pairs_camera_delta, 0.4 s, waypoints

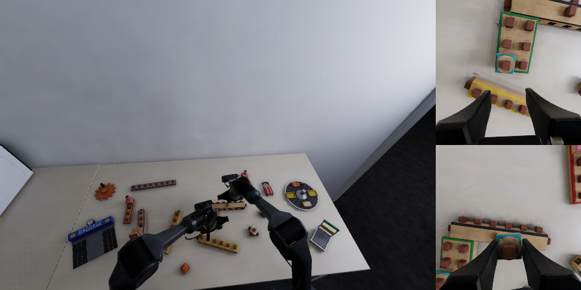R 73 275 949, -9 50 86, 97 -14 18, 31. L -30 383 851, 6 59 80, 97 -24 10, 47. Camera 971, 2 -69 -72

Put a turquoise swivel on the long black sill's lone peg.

R: position x=-23 y=+24 z=+12 rotation rx=+0.0 ry=+6.6 rz=+6.9 grip=-12 | L: position x=-6 y=+35 z=-17 rotation rx=-14.9 ry=-3.1 rz=-12.7 grip=-1
